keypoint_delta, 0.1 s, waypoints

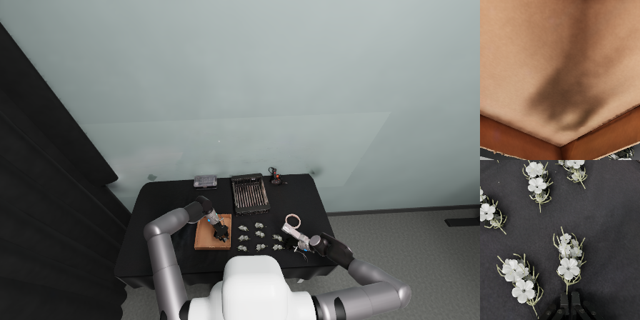R 249 1262 443, -50 79 36, 58 0 81, 3. L -96 1213 443, 34 87 -36, 72 1 70, 18. Camera 1277, -1 76 65, 100 1 0

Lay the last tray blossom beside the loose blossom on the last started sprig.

R501500501502500503497500495 L506492500496500497506501507
